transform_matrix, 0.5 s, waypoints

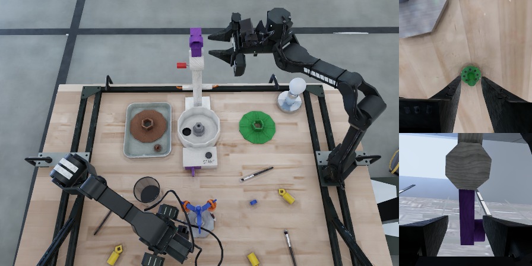R 292 -28 369, -3 100 0, -100 -3 -8, 48. L -214 129 34, 0 0 -100, -97 26 0, 26. Camera -294 4 1020, 42 1 -91, 0 -100 -1
right matrix: 0.076 -0.997 -0.028 0.292 0.006 -0.027 1.000 -0.028 -0.997 -0.076 0.004 0.369; gripper: 0.048
left matrix: -0.260 -0.966 -0.002 -0.214 -0.966 0.260 -0.002 0.129 0.002 0.001 -1.000 0.034; gripper: 0.026

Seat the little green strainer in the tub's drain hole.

right matrix: 0.077 -0.997 -0.027 0.292 0.005 -0.027 1.000 -0.028 -0.997 -0.078 0.003 0.368
left matrix: -0.262 -0.965 -0.004 -0.214 -0.965 0.262 -0.002 0.130 0.004 0.004 -1.000 0.030; gripper: 0.022
